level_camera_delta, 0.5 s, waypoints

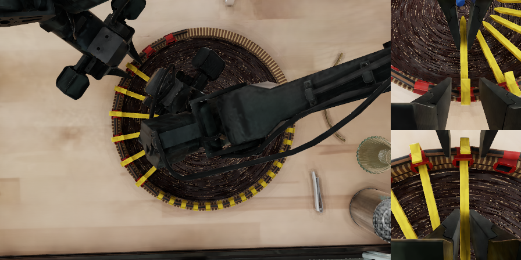R -51 659 68, -50 79 36, 58 -1 82, 8. L -103 638 105, 53 76 -37, -58 1 -81, 25. Camera 701, 1 100 0, 100 -1 0

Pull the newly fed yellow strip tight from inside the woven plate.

R504499497500500500515 L497493501500500501501
